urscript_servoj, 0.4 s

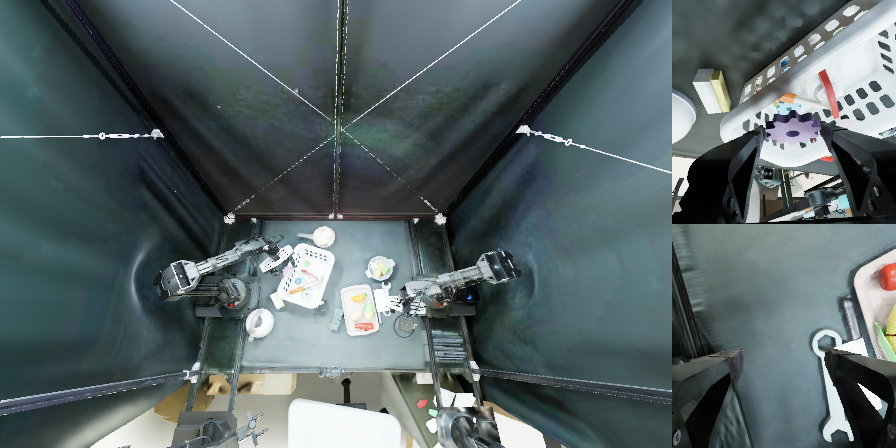R joints 10 -25 48 18 67 -72, -98 -280 130, -28 -6 -96, 23 97 -12, 56. L joints 34 -21 41 -18 64 -86, 84 219 158, -17 -27 -95, 59 -80 12, 51. Camera -231 25 1269, 44 -2 -90, -1 -100 2
servoj([0.1797, -0.4350, 0.8323, 0.3137, 1.1691, -1.2500]) # right
rq_move(18) # right
servoj([0.5965, -0.3669, 0.7087, -0.3141, 1.1090, -1.4982]) # left
rq_move(38) # left

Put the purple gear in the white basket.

servoj([0.3493, -0.2048, 0.6508, -0.2814, 0.9928, -1.5167]) # left
rq_move(212) # left
